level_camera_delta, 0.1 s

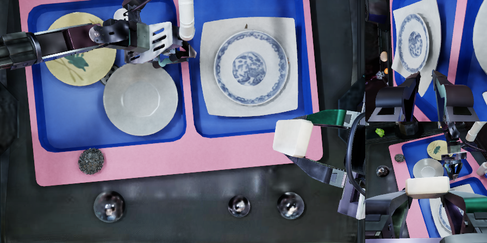R 156 499 -27, -75 64 18, 24 0 97, 36. L 18 759 131, 77 64 -2, -64 76 -11, 16. Camera 859, 1 100 -1, 100 -1 0

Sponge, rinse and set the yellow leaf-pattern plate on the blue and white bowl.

R500500500500500500464 L469500489500480503506
